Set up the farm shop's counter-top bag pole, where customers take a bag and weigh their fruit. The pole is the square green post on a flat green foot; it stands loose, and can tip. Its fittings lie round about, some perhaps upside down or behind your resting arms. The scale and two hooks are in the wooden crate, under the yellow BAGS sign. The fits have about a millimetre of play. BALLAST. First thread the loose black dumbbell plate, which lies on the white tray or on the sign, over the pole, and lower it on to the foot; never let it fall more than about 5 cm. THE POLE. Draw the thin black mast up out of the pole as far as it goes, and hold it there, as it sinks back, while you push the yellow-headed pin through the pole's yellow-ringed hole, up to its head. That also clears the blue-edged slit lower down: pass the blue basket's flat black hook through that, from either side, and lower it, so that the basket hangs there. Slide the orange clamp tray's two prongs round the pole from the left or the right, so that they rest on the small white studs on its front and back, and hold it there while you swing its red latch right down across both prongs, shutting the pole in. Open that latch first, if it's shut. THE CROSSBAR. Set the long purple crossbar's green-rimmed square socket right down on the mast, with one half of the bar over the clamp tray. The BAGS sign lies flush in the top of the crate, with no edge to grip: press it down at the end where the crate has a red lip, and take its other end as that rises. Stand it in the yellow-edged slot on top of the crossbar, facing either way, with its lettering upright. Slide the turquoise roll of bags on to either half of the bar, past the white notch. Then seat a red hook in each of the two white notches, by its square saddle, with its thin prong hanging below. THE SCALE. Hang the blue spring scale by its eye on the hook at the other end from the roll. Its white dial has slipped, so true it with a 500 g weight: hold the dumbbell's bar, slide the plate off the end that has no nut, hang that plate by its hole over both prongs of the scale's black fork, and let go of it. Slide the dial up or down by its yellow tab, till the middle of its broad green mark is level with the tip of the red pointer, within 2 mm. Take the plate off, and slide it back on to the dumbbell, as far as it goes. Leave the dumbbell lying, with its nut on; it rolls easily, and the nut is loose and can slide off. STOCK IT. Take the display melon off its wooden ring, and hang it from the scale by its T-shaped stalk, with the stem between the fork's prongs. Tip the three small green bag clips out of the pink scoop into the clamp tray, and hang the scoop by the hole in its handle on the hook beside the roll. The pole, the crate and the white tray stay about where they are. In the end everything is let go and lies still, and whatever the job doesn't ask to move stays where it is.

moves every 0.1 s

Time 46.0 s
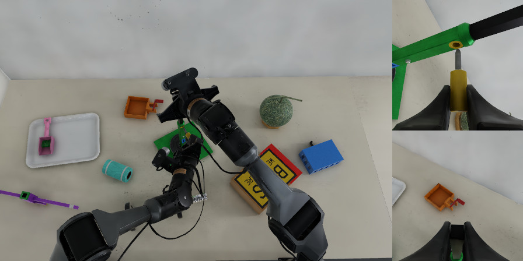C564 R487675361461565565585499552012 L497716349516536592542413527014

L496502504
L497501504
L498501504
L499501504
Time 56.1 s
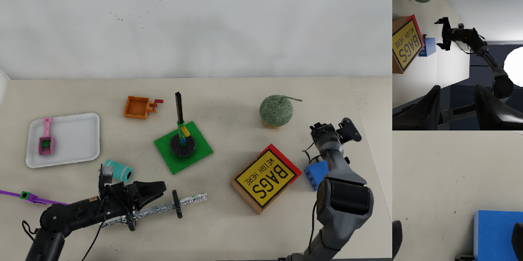C564 R618746352547587518536501407104 L481678299589525538525403505032

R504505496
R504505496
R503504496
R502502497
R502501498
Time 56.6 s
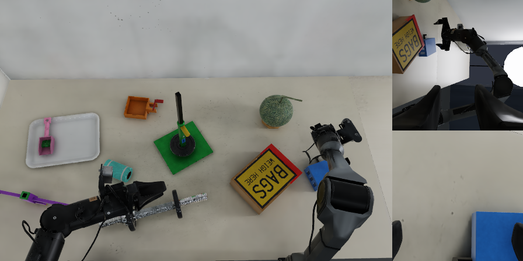C564 R619747352547587517535500406104 L481678299589525538525403505032

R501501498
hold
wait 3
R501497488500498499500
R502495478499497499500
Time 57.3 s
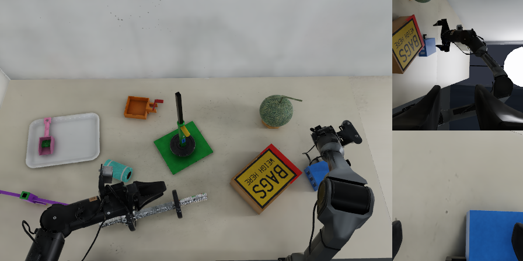C564 R620748349547587516536497407104 L481678299589525538525403505032

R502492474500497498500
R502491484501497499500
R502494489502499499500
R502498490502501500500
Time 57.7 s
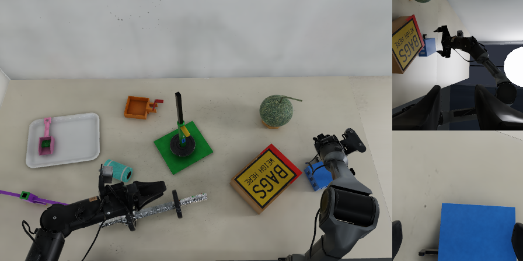C564 R621747342548587515537496407104 L481678299589525538525403505032

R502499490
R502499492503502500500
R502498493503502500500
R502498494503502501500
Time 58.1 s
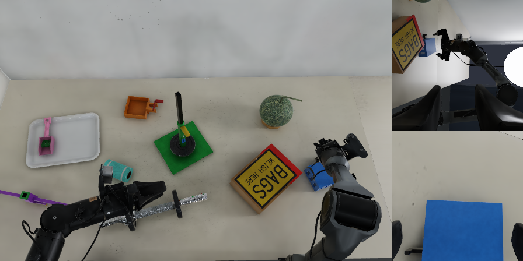C564 R621748338548587515536496407104 L481678299589525538525403505032

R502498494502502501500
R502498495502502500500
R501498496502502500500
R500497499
